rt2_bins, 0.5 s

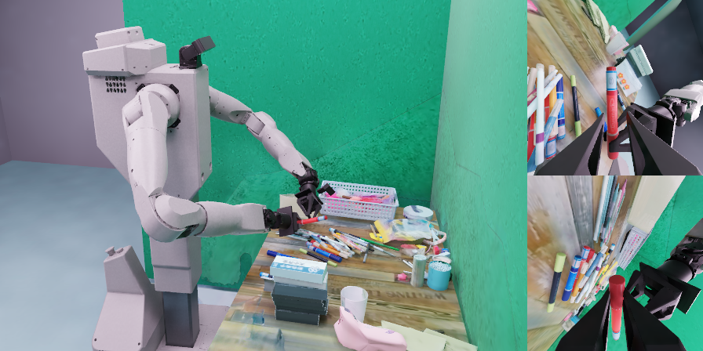R 499 -53 120, 55 74 -39, -16 55 82, 17. L 535 -56 152, 9 -92 -38, -55 -36 75, 33. Base. Head 0 60. Camera 583 -1675 898, -13 93 -34, 99 13 0

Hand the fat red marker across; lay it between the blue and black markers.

0 116 114 120 99 154 121 227 127 181 152 128 128 129 159 128 128 128 128 128
